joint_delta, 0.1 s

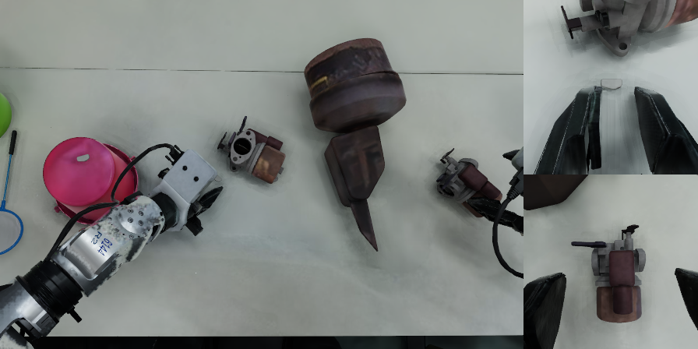R joints -41 -64 18 53 19 3 75, 303 -322 97, 41 47 -78, 75 -67 -1, 79. L joints -38 43 -50 5 -47 26 -4, 309 59 15, 51 -52 -69, -70 -71 1, 25. Camera 159 3 721, 23 -3 -97, 1 -100 3

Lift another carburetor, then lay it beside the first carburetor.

R434540584491412589454501 L521607615289332627657501
